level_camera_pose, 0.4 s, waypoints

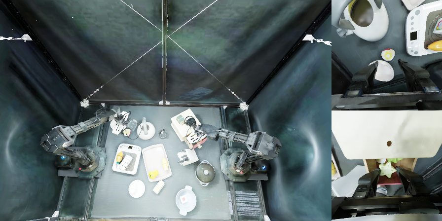R 209 1165 353, -2 100 3, 86 0 51, 44. L -258 1156 428, 13 99 -6, -34 -1 -94, 60. Camera 1237, 1 90 44, 100 -1 0
R552791338498600503586500551044 L436789357513599494466499406060

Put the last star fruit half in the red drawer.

R552791338498600503586500551000 L435791357511599489439498421061
